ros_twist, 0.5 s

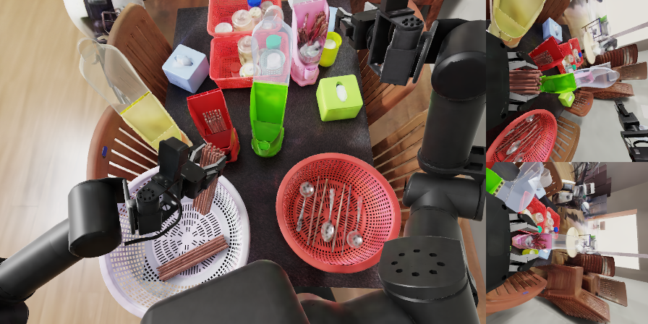R 543 -419 468, 89 -16 -42, -18 -98 0, 53. L 391 -17 338, 53 -65 -55, -78 -62 -1, 54. Camera 131 -68 937, 34 -2 -94, -32 -94 -10

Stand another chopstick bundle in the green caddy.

right_twist: {linear: {x: 0.000, y: 0.000, z: 0.000}, angular: {x: 0.00, y: 0.00, z: 0.00}}
right_gripper: {position: 0.052}
left_twist: {linear: {x: 0.084, y: -0.212, z: 0.120}, angular: {x: -0.47, y: -0.40, z: 0.19}}
left_gripper: {position: 0.014}
